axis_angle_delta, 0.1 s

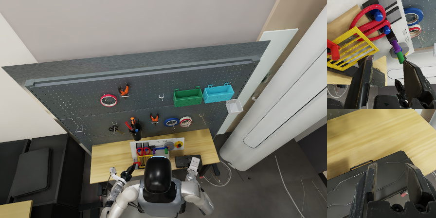R 249 -225 125, 84 -28 -47, -32 -95 -2, 32. L 168 184 215, 88 -42 -21, -3 -50 86, 36. Camera -149 -17 1328, 57 2 -82, 4 -100 0

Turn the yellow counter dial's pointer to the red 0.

right position: 0.5 2.4 1.4; rotation: -0.75 -0.16 0.65 31.6
left position: 0.0 0.0 0.0; gripper: 3.7
